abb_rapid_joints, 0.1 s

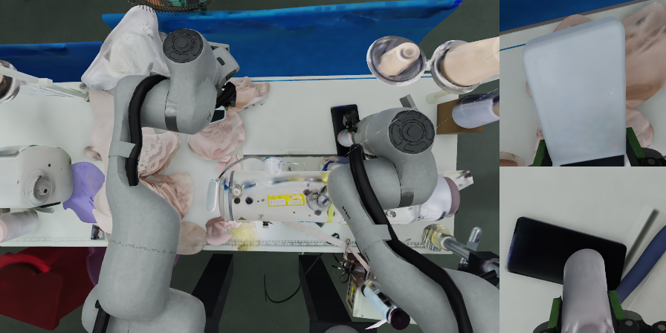R joints -13 32 15 -104 -14 135 68, 656 -254 96, 2 -3 -100, -85 -53 0, 43. L joints -6 65 -7 -44 7 100 -5, 750 135 81, -14 4 -99, -9 -100 -2, 69. Camera 621 -20 909, -6 6 -100, -1 -100 -6
T_ROB_R: MoveAbsJ [-13.3,31.7,14.7,-103.9,-13.8,135.4,68.1], vmax, fine, tool0;
T_ROB_R: g_MoveTo 43.5;
T_ROB_L: MoveAbsJ [-6.1,65.1,-6.7,-43.8,7.1,100.4,-4.8], vmax, fine, tool0;
T_ROB_L: g_MoveTo 68.8;

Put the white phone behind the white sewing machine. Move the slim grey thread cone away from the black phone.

T_ROB_R: MoveAbsJ [-13.7,30.9,14.5,-103.6,-13.2,134.2,71.0], vmax, fine, tool0;
T_ROB_R: g_MoveTo 2.8;
T_ROB_L: MoveAbsJ [-8.0,64.9,-7.3,-44.1,8.5,99.5,-0.7], vmax, fine, tool0;
T_ROB_L: g_MoveTo 28.3;
